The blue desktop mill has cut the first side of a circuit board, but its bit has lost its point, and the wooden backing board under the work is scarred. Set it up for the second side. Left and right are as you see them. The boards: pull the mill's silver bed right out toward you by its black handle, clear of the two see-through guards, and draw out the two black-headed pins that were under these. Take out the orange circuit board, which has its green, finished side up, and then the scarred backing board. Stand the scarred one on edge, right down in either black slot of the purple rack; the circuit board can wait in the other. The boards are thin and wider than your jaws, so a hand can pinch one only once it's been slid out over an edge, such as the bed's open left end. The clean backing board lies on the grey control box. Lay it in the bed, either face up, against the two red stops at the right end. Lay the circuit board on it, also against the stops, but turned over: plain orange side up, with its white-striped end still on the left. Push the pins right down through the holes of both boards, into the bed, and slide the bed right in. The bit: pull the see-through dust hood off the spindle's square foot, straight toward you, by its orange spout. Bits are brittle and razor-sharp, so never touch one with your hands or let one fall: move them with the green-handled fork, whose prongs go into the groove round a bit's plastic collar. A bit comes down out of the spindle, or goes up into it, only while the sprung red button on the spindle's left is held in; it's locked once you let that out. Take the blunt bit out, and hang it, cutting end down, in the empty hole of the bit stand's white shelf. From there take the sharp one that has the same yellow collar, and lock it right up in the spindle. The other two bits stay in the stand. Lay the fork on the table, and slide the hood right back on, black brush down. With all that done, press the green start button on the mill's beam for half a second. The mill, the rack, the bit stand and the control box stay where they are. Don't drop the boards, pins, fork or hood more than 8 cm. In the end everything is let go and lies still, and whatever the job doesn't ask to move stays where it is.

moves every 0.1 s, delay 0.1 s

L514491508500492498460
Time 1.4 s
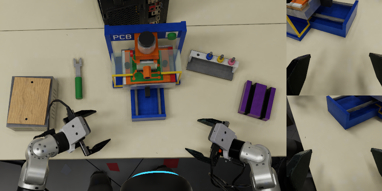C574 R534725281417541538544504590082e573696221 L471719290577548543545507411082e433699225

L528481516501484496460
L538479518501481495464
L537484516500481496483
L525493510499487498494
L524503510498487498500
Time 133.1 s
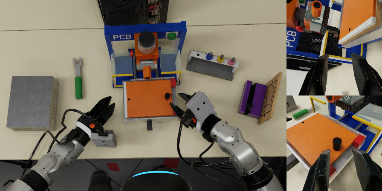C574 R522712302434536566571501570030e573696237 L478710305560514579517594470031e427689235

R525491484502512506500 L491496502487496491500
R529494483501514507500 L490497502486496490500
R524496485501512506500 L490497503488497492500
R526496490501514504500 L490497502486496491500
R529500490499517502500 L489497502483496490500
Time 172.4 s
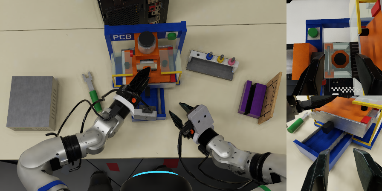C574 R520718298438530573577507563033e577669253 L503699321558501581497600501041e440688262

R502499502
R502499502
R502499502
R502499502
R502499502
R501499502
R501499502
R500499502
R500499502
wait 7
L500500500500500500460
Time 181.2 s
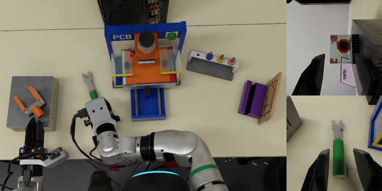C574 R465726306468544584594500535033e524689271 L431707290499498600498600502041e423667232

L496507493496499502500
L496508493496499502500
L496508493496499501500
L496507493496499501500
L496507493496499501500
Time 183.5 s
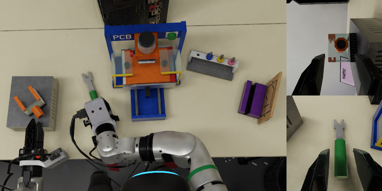C574 R464728307467543584593500536033e523689270 L431708289498499600498600501041e423667232

R500518506499502500500 L497504496
R500518506 L497504496
R501513503 L497504496
R503507502 L497504496
R502503500500501500467 L497503496
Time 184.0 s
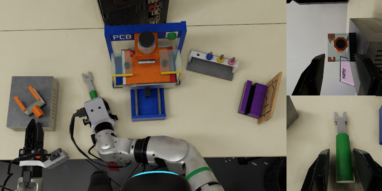C574 R463734309468544584594500535033e520692267 L431708289498500600498600500041e423667231

R502503499500501500467 L498502498
R502503499499501500480
R501503499499500500480
R501503498499500500480
R501503499
R501503499
R501503499
R501503498
R501489498
R501475498
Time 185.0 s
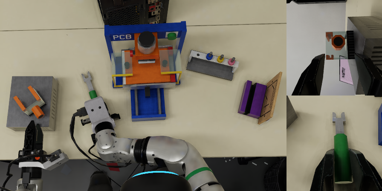C574 R463733309469543585594500535020e521691267 L430709288498501600497600499041e423666231

R506465493498495502490 L515489487500503501500
R511464488496490503490 L529478475501506502500
R514472482495486503490 L541475483502511503460
R511478478495483503490 L543479498503513503460
R509485481496485503490 L536484506502512503473
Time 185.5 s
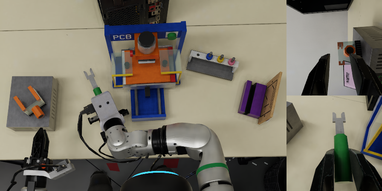C574 R469721307460545580590501544020e532684274 L439703283506501600492600500017e424661231

R511484484497485503490 L531488515502513504493
R513484484497484503490 L530490524503514504500
R515484487497486503490e535490496 L528491525503514504500
R513483484496485504490e534490493 L527493526503514505500
R514482483496484504490 L528493528503515505500
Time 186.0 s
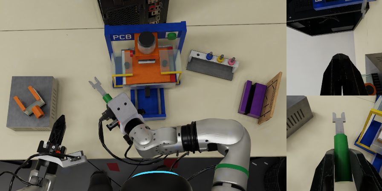C574 R478716301443548567578506563020e548678275 L451698292525499597486599505000e424662232

R515482485497486503490 L526492527503514504500
R520483486498489503490 L526492525503513505500
R526481489499492503490 L527493525503513505500
R531481491500494502490 L528492525503513505500
R531484494501500502490 L528491526503514505500
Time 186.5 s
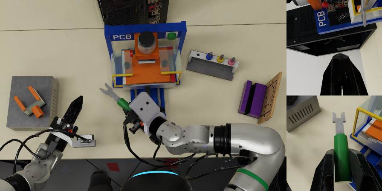C574 R490710297433549556567509574020e563671269 L462696304545499589480597511000e424667237

R533487499503507501490 L528491527503514505500
R532489502503510501490 L527491525503513505500
R534488505505512501490 L526491526503512505500
R537489507505513501490 L527489528503513505500
R534490506505512500490 L525489528503512504500
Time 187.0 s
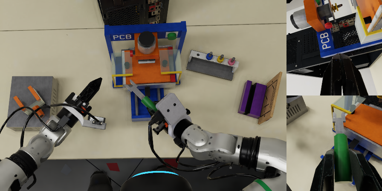C574 R506706297440547564575506566020e574665259 L474694315562501578476595518000e426674246

R526490510505510500490 L521491524503509503500
R519491512504509501490 L519494519502505501500
R516493513503508501490 L517492516502503500500
R514495511502507500490 L513490512502502499500
R507497509501505500490 L511489511503501499500
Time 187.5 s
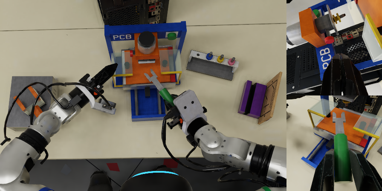C574 R515703301449544574583502556020e577662253 L483694324571504571473594522000e431677255

R502498509501503501490 L511489509503501498500
R500497509 L511489509503501498500
R500497509 L510488508503500498500
R499496508 L511488508503500498500
R499497508 L511487508503500498500
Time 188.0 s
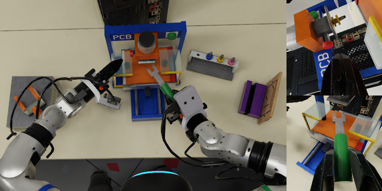C574 R515703304451543576584501554020e576663254 L486695327571504570472594522000e433679258

R500497508 L510487508503500498500
R501497506 L507487506503500498500
R502497504 L505487504503500497500
R502497503 L505487503503501497500
R501497503 L505486503503501497500
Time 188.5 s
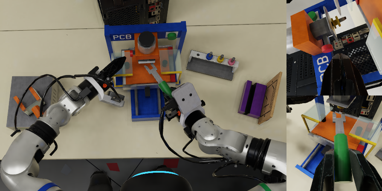C574 R514703306451543575584501554020e576663256 L488695328570505571472593522000e434679260

R501497503 L505486502503501497500
R502496502 L505486502503501497500
R502496502 L505486502503501497500
R503496503 L505486502503501497500
R502497503 L505486502503501497500
R502497503 L505486502503501497500
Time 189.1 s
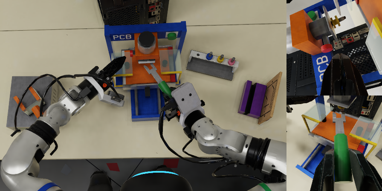C574 R514703306451543575584502554020e576663256 L488695328570505571472593522000e435679260

R502497502 L503488501502500498500
R502496502 L502492501
R503497502 L502495500
R503497503 L501497501
R503496503 L501497500
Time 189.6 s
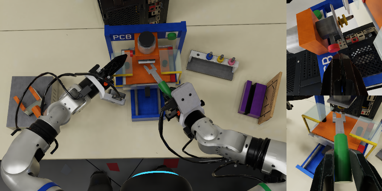C574 R514703306451543575584501554020e575663256 L489692329571502571473593524000e435679260

R503497503 L501497500
R503497502 L502497500
R503496503 L501497501
R503497503 L501497500
R503497503 L501497500
R503497503 L501497500
R502497502 L501497500
R502497502 L501497500
R502497502 L501497501
R502498502 L500498501
R502498502
R502498502
R502498501
R502495505500502500490
R502491509501503500490
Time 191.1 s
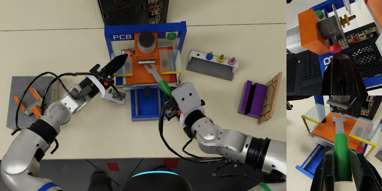C574 R514702306451543576584501554020e575663256 L489692329571502571474593524000e435679260

R502493507
R502496504
R501498502
R501498502
R501498502
R501498501
R501497501
R501498501
R502498502
R502497502
R501498502
R501498502
R502498502
R501498501
R501497501
R502497501
R502497502
R502498502
R501498502
R501498501
R501498501
R501498501
R502498502
R502498502
R502498502
R501498502
R501498501
R501497503
R500495506
R499496508
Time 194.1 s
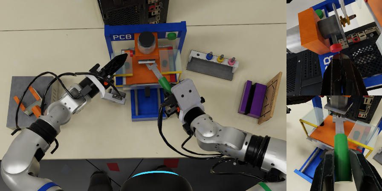C574 R514701308452543577585501552020e575663257 L489691329571502571474593524000e435679260

R497497509
R499498506
R499497506
R498497507
R499497507
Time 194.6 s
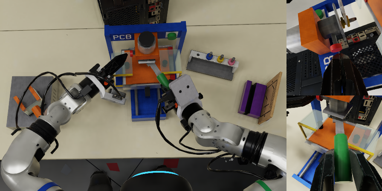C574 R513701310452543577585501552020e574663259 L489691329571502571474593524000e435679260

R499497507
R498498508
R499498506
R501498504
R502498502
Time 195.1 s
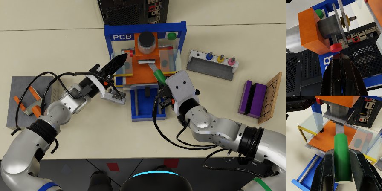C574 R511701313452543577585501553020e572664261 L489691329571502571474593524000e435679261

R502497502
R502497502
R502498502
R502497502
R502497502
R502498502
R501497502
R502497502
R502498502
R501497501
R502497502
R501498501
R501498502
R501498502
R501498501
R501498501
R501498501
R502497502
R502497502
R501497501
R502497502
R501497502
R502497502
R502497502 L503499500
R501497501 L506499500
R502497502 L508499500500499499500
R502497502 L509499499
R502497502 L509499499
R502497502 L510500498
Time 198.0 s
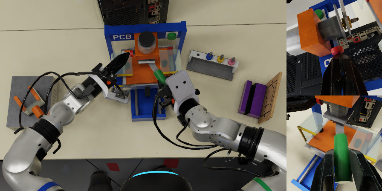C574 R511701313452543577585501553020e572664261 L491691330569501572473593524000e435679261

R502497502 L509500497
R502497502 L507500497
R501497502 L506499497
R501498501 L506499496
R501498501 L506499496
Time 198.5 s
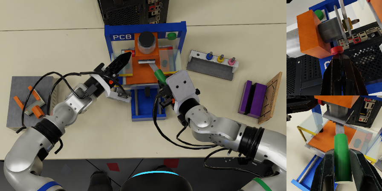C574 R511700313452543577585501553020e572664261 L491691330569501573473594523000e436680261

R501498501 L506499497
R501498501 L506499497
R501498501 L506499497
R501498501 L505499497
L505499497
L506499497
L505499497
L505499497
L506499497
L505499497
L505499497
L506499497
L505499497
L505499497
L506499497
L505499497
L505499497
L505499497
L505499497
L505499497
L505499497
L505499497
L505499497
L505499497
R500503501 L505499497
R500506501 L504499497
R500506501 L504499497
R500508500 L504499497
R500500500 L504499498
R500500500500500500490 L504499497
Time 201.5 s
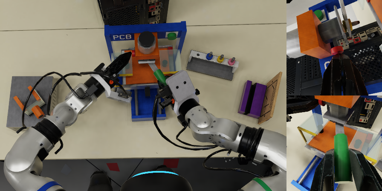C574 R511701313452542577585501553020e572664261 L492691330568501573473593523000e436680261

R500500499 L504499497
L504499497
L505499497
L504499497
L504499497
R499502498 L504499498
R499503497 L504499498
R500506498 L504499497
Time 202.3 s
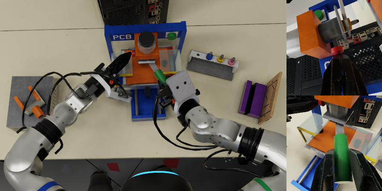C574 R511700313452541577585501552020e572664261 L492691330568501573473593523000e436680261

R500509498 L504499497
R500509498 L505499497
R499511498 L504499497
R499513498 L504499497
R500513498 L504499497
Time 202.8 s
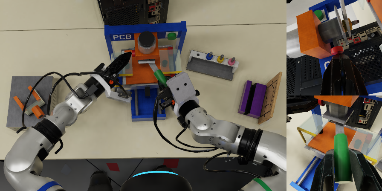C574 R511701313452539578585501552020e572665261 L492691330568501573473593523000e436680261

R500500500500500500490 L505499497
L504499497
R500501499 L504499497
L505499497
L504499497
L504499497
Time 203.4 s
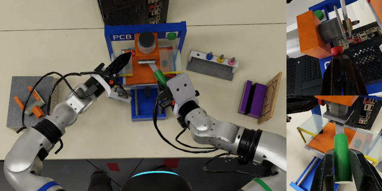C574 R511702313452538579585501552020e572666261 L492691330568501573473593523000e436680261

L505499497
R500501497 L504499498
R499501496 L504499497
R499501496 L504499497
R499502497 L504499497
R499502498 L504499498
R499502499 L504499497
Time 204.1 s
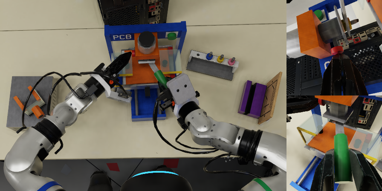C574 R511701312452538579586501552020e573666261 L492691330568501573473593523000e436680261

R499502499 L504499497
R499502498 L504499497
R499502498 L504499497
R499502498 L504499497
R499502498 L505499497
R499502498 L504499498
R499502498 L504499497
R499502499 L505499497
R499502499 L504499497
R499502498 L504499497
R499502498 L504499497
R499502498 L504499497
R499502499 L505499497
R499502498 L504499498
R499502498 L504499497
R499502498 L504499497
R499502498 L505499497
R499502498 L504499497
R499502498 L504499497
R499502499 L504499497
R499502499 L504499497
R499502499 L504499497
R499502498 L504499497
R498504498 L504499497
R497505499 L504499497
R497508499 L504499497
R498511499 L504499497
R498512498 L504499497
R499513497 L504499497
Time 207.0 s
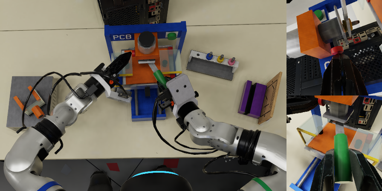C574 R511702313452537580586501551020e572667261 L492691330568501573473593523000e436680261

R499515497 L504499498
R500500500500500500490 L504499498
R500500500 L504499497
L504499497
L504499498
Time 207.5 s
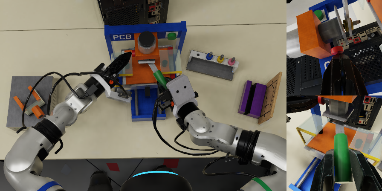C574 R511703313452536580586502551020e572667261 L492691330568501573473593523000e436680261

L504499497
R499499499498499498490 L504499497
R500497498495499497490 L504499497
R500496497493499496490 L504499498
R499496496492499496490 L505499497
R499499497494499497490 L504499498
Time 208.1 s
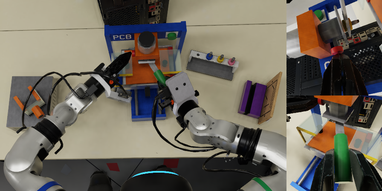C574 R511701313453542578586501551020e572665261 L492691330568501573473593523000e436680261

R499501497497499498490 L504499498
R499502498 L504499498
R499502498 L504499498
R499502498 L504499497
R499502498 L504499498
R499502498 L504499498
R499502499 L504499498
R499502499 L504499498
R499502498 L504499497
R499502498 L504499498
R499502498 L504499498
R499502498 L504499498
R499502498 L504499498
R499502499 L504499498
R499502499 L504499498
R499502498 L504499498
R499502498 L504499498
R499502498 L504499497
R499502498 L504499498
R499502498 L504499498
R499502499 L504499498
R499502499 L504499498
R499502498 L504499498
R499502498 L504499498
R499502498 L504499498
R499502498 L504499498
R499503498 L504499497
R498504498 L504499498
R498506498 L504499498
R498508497 L504499498
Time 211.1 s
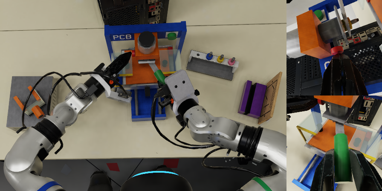C574 R511700312454545577586501551020e572664262 L492691330568501573473593523000e436680261

R498509497 L504499497
R498510497 L504499498
R498511497 L504499498
R498512497 L504499498
R498512497 L504499498
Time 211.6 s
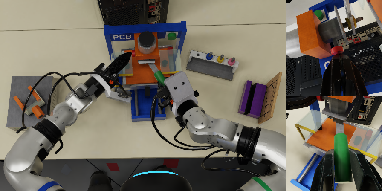C574 R511702312455544577586500550020e572665262 L492691330568501573473593523000e436680261

R497512497 L504499498
R497513497 L504499498
R498513497 L504499498
R498510496 L504499498
R497507496 L504499498
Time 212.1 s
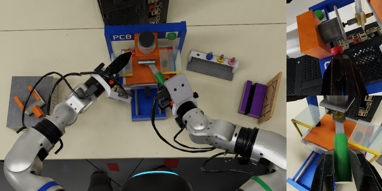C574 R512706313455544578587500550020e571667262 L492691330568501573473593523000e436680261

R496505496498498500490 L504499498
R496505496498498500490 L504499498
R496505496498497500490e500506499 L504499498
R496505496498497500490 L504500498
R496503497 L504499498
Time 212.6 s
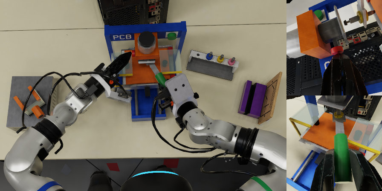C574 R512707313456545578587500549020e571668262 L492691330568501573473593523000e436680261

R495501497 L504499498
R495503496 L504499498
R495503496 L504499498
R495503496 L504499498
R495503496 L504499498
R495503496 L504499498
R497503497 L504499497
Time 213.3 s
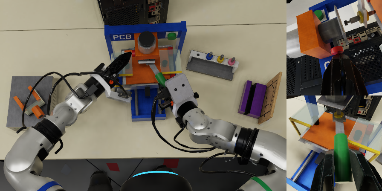C574 R512707313455545577587500550020e572668262 L492691330568501573473593523000e436680261

R498502498 L504499497
R499502498 L504499498
R499502499 L504499498
R499501499 L504499498
L504499498
L504499498
L504499498
R502501486 L501499497
R504500473 L497500497
R507497467501500502490 L494500496500503499500
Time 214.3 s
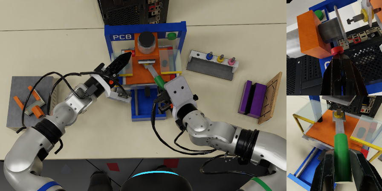C574 R512707310454546576586500551020e572668261 L491691330569501572473593524000e436680261

R507494468 L491501498
R512489491501502502490 L492502499
R515486512500504501490 L495502500
R520484527499506501490 L496502501
R516490521499505500490 L496503502
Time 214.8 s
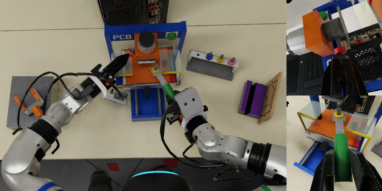C574 R517703305456543579587501548020e577664254 L490690328571500570475594525000e435679261

R522501514498512500490 L496503502
R530508510499518500490 L496503502
R535515505499523501490 L496503502
R536521500500524501490 L496503502
R534524497500524500490 L496502502
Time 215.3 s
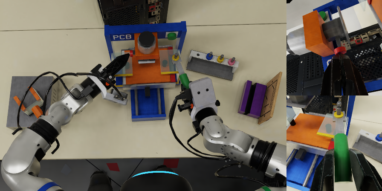C574 R528704311474545586596502528020e577664253 L490690328572500570476594525000e435679261

R529522496500521500490 L497502501
R520515498500514500490 L497502501
R514512507501509500490 L497502501
R509511513501506499490 L497502501
R507512515500505499490 L497502501
